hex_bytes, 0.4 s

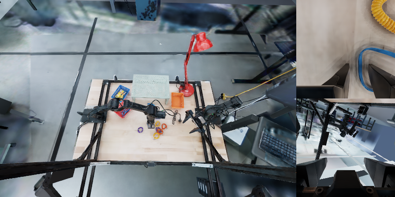R 278 845 176, -82 2 -58, 55 32 -77, 79. L 21 1030 278, -1 100 1, 3 1 -100, 22. Camera 1043, 0 90 43, 100 0 0

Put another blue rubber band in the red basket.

8008008008008008000008067F27F28048157F8FFF
